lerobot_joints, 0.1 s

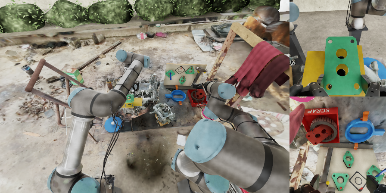R joints 54 -97 131 -170 -67 -21, 558 -419 271, 77 -7 -64, 9 100 0, 88. L joints 65 -39 39 -43 -105 -13, 573 102 195, -74 6 -67, 9 100 -1, 70. Camera -43 26 924, 63 -4 -77, -8 -100 -2
{"right_j1.pos": 53.6, "right_j2.pos": -96.8, "right_j3.pos": 131.4, "right_j4.pos": -170.4, "right_j5.pos": -66.7, "right_j6.pos": -21.1, "right_grip.pos": 100, "left_j1.pos": 64.7, "left_j2.pos": -39.2, "left_j3.pos": 38.6, "left_j4.pos": -43.1, "left_j5.pos": -105.4, "left_j6.pos": -12.9, "left_grip.pos": 80}

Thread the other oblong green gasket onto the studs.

{"right_j1.pos": 53.6, "right_j2.pos": -96.8, "right_j3.pos": 131.4, "right_j4.pos": -170.4, "right_j5.pos": -66.7, "right_j6.pos": -21.1, "right_grip.pos": 100, "left_j1.pos": 64.4, "left_j2.pos": -39.1, "left_j3.pos": 39.2, "left_j4.pos": -43.4, "left_j5.pos": -105.1, "left_j6.pos": -12.3, "left_grip.pos": 34}
